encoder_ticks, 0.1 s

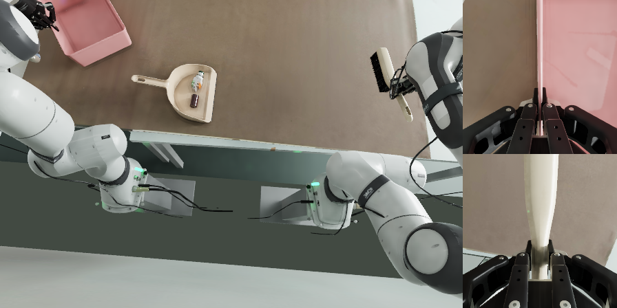R joints -3 -53 -16 -156 -14 104 -19, 266 -521 190, -1 0 -100, 19 -98 0, 21. L joints 19 6 10 -119 -15 126 6, 496 694 94, 10 -14 -99, 57 -81 17, 5. Camera -163 -24 926, 25 1 -97, 8 -100 1
2008,1442,1864,269,1889,3236,1828,21,2261,2117,2166,691,1881,3483,2117,5

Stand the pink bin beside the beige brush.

2008,1442,1864,269,1889,3236,1828,0,2254,2058,2166,741,1918,3379,2067,0
